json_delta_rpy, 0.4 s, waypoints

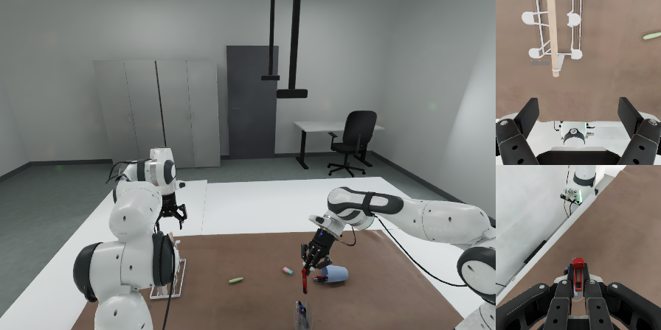R 323 -92 261, -44 57 -69, 81 58 -3, 12. L 513 436 337, -15 -3 -99, 5 -100 3, 88. Camera -411 180 976, 93 -7 -36, -7 -100 0

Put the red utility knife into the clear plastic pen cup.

{"right": {"position": {"x": -12.7, "y": -1.3, "z": 3.0}, "rotation": {"roll": 4.1, "pitch": -2.6, "yaw": 2.0}, "grip": 0.00}, "left": {"grip": 1.00}}
